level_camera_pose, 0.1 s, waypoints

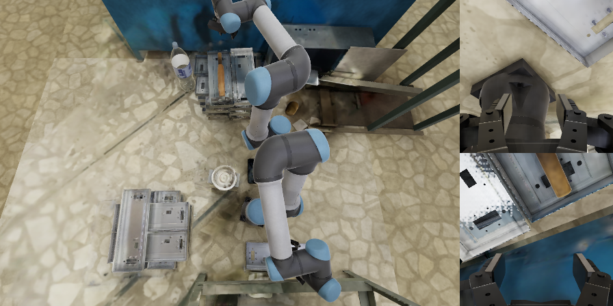R -15 828 936, 11 97 23, -91 0 42, 62. L 229 1006 -151, -40 84 37, -75 -7 -66, 42. Camera 1173, 0 96 29, 100 0 0
R496707484511597523409500542062 L557751212460584537425493434042

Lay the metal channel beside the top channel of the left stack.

R496707484511597523409501541062 L575760209452586516469500405042
